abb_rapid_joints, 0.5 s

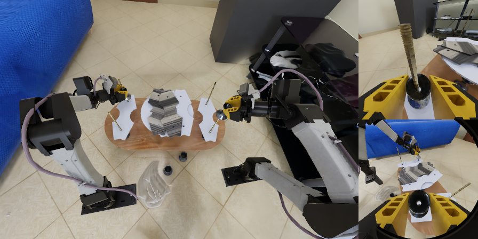R joints -7 53 51 -47 -55 -43, 233 -198 420, 46 78 -42, 86 -51 0, 35. L joints 9 121 72 11 64 37, 499 243 272, 49 -82 -28, -86 -50 -5, 36. Camera -31 75 835, 48 -15 -86, -17 -98 8
T_ROB_R: MoveAbsJ [-6.6,53.0,51.3,-46.9,-55.4,-42.8], vmax, fine, tool0;
T_ROB_R: g_MoveTo 35.3;
T_ROB_L: MoveAbsJ [9.2,121.0,72.4,11.1,63.8,37.2], vmax, fine, tool0;
T_ROB_L: g_MoveTo 36.2;

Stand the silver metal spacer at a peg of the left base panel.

T_ROB_R: MoveAbsJ [-6.4,52.7,49.7,-45.2,-55.1,-42.4], vmax, fine, tool0;
T_ROB_R: g_MoveTo 0.0;
T_ROB_L: MoveAbsJ [9.6,125.7,71.7,13.7,65.1,36.4], vmax, fine, tool0;
T_ROB_L: g_MoveTo 0.0;
